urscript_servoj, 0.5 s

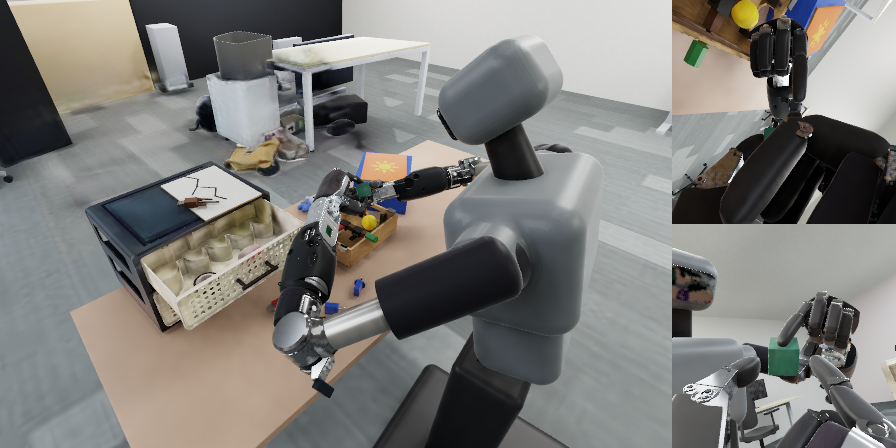R joints -64 -41 57 -80 -98 3 43, 353 -29 237, -42 68 60, 70 66 -26, 41, tips 23 16 162, 9 66 151, -2 34 79, -16 33 80, -26 24 71. L joints -60 47 -42 -107 7 -4 -6, 331 -2 249, 0 -92 -39, 56 -33 76, 28, tips -23 21 162, -10 59 148, 2 34 81, 17 33 81, 27 23 72. Camera -56 613 679, 49 -64 -59, -80 -61 0
servoj([-1.1244, -0.7098, 0.9923, -1.4035, -1.7019, 0.0518, 0.7471]) # right
rq_move(155) # right
set_thumb([0.023, 0.016, 0.162]) # right
set_index([0.009, 0.066, 0.151]) # right
set_middle([-0.002, 0.034, 0.079]) # right
set_ring([-0.016, 0.033, 0.080]) # right
set_little([-0.026, 0.024, 0.071]) # right
servoj([-1.0482, 0.8124, -0.7274, -1.8630, 0.1196, -0.0636, -0.1023]) # left
rq_move(186) # left
set_thumb([-0.023, 0.021, 0.162]) # left
set_index([-0.010, 0.059, 0.148]) # left
set_middle([0.002, 0.034, 0.081]) # left
set_ring([0.017, 0.033, 0.081]) # left
set_little([0.027, 0.023, 0.072]) # left

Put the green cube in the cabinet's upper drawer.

servoj([-1.1714, -0.7258, 0.9626, -1.3752, -1.7318, 0.0974, 0.7573]) # right
rq_move(136) # right
servoj([-1.0587, 0.8317, -0.7061, -1.8681, 0.1506, -0.0617, -0.1238]) # left
rq_move(255) # left
set_thumb([-0.023, 0.020, 0.162]) # left
